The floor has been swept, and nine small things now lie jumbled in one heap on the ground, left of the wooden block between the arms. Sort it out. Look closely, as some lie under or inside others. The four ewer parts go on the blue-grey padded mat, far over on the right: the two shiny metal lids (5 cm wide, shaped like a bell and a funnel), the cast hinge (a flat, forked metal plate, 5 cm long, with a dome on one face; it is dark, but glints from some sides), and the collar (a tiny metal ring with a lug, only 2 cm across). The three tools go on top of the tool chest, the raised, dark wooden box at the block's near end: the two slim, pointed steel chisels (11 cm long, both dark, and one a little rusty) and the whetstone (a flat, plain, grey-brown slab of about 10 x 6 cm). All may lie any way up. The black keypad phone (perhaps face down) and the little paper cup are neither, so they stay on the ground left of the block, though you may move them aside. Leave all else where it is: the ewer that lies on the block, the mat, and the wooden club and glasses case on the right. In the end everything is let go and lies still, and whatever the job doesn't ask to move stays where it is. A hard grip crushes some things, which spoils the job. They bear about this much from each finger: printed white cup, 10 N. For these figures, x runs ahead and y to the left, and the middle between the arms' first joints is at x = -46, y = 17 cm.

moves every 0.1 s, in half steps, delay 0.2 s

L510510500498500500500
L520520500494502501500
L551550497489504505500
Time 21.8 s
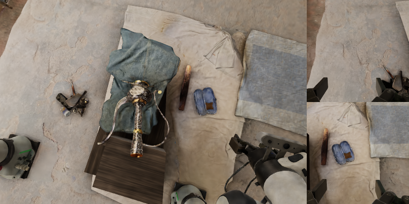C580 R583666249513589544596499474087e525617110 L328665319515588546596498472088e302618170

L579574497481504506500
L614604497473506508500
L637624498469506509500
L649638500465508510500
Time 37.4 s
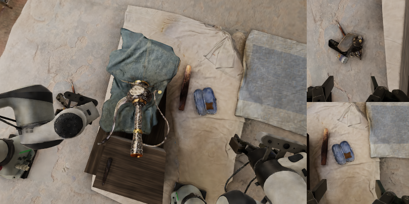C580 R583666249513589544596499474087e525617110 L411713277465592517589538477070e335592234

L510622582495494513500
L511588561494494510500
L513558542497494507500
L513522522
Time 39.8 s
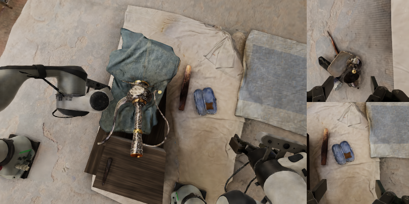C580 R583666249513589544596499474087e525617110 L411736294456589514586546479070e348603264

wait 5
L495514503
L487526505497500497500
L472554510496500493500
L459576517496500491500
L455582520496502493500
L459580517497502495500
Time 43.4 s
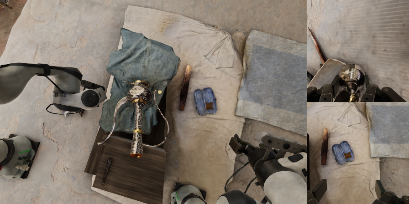C580 R583666249513589544596499474087e525617110 L402757298462592512589540477048e348607271

L494340481
L491316451498502498490
L491306424499504494490
L489314396500504492490
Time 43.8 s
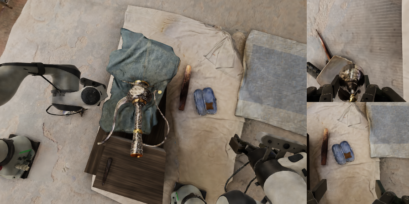C580 R583666249513589544596499474087e525617110 L406743296462592510590539478048e345602262

L484326381502506491490
L479336376502504491490
L481344377502504491490
L487346378502504489490
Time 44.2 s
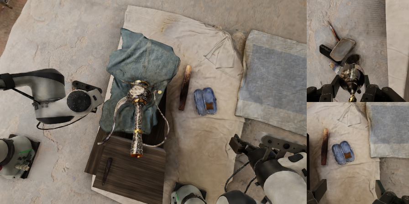C580 R583666249513589544596499474087e525617110 L411717279468594508591533477048e336593239

L493350377499504488490
L499350375497504488490
L503350376495504487490
L509350375495504485490
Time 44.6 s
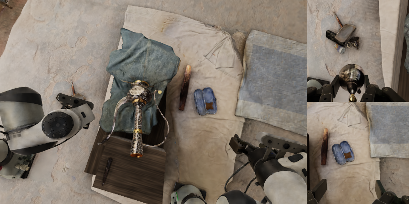C580 R583666249513589544596499474087e525617110 L412695261472596509593529477048e326591217

L513352374493504485490
L536362373492502483490
L556372373490502484490
L595402383490500484490
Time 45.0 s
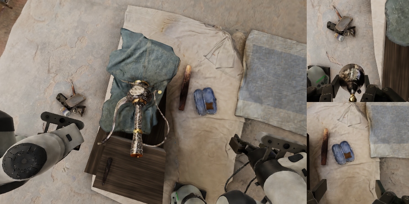C580 R583666249513589544596499474087e525617110 L416674243479597509594523475048e319592207

L625428390489500486490
L655464404485500489490
L675488422482500492490
L684500443482500492490
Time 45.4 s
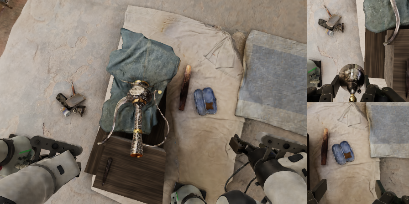C580 R583666249513589544596499474087e525617110 L431660227489599510596514475048e323592211

L644502458478500495490
L649504451472500494490
L658506447476502493490
L672506433482502492490
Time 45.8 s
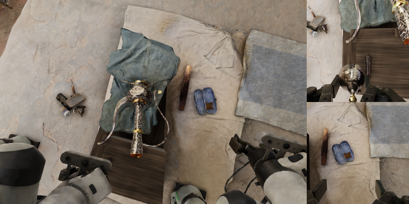C580 R583666249513589544596499474087e525617110 L454660222494599509597508476048e342594231

L660506428485502495490
L642502436487502497490
L603494455490502500490
L572482472492502500490
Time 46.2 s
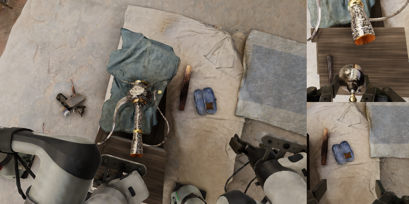C580 R583666249513589544596499474087e525617110 L479664214500600503597501475048e364606243

L536474488494500499490
L513472495
L498472498
L492476500
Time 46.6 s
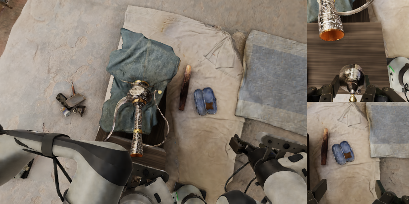C580 R583666249513589544596499474087e525617110 L489665211500600500597500476048e377616240

L489480496
L489482494
L490484494
L490486494
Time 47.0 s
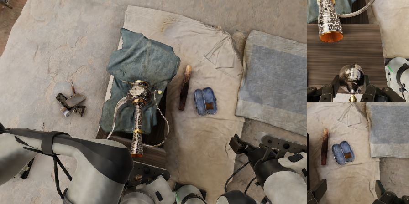C580 R583666249513589544596499474087e525617110 L489663212500600500597500476048e377616240

L493490497
L496494501
L497498503
L497500503
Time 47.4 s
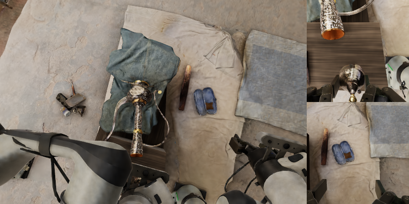C580 R583666249513589544596499474087e525617110 L488662210500600500597500475048e377616240

hold
hold
hold
hold
